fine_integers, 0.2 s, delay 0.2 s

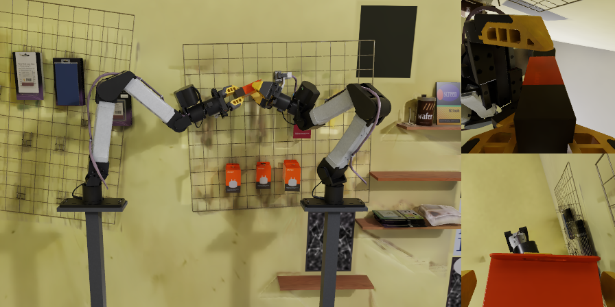R 153 -137 572, 6 91 40, 96 6 -28, 93. L 143 -87 552, 18 -90 39, 25 43 87, 22. Camera -1370 -4 667, 98 -4 -21, -3 -100 1
15284,-13711,57162,-10238,-6949,-11681,9278,14290,-8693,55203,11295,3114,-1201,2178

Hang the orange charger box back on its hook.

15586,-13559,56894,-10275,-6929,-11653,7358,14293,-8695,55209,11294,3118,-1205,1578
